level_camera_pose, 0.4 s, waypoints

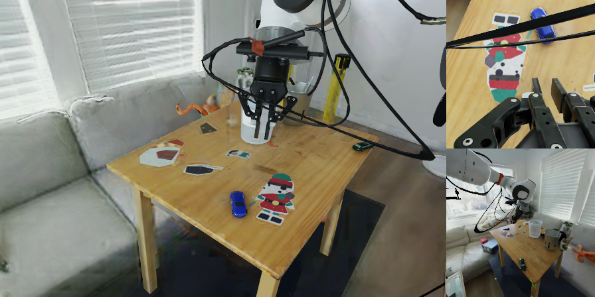R 89 304 568, -14 88 -46, -95 1 30, 20. Camera 420, 0 52 85, 100 0 0
R522576392486588454405501530020

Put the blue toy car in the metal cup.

R512590376489574434401500516019
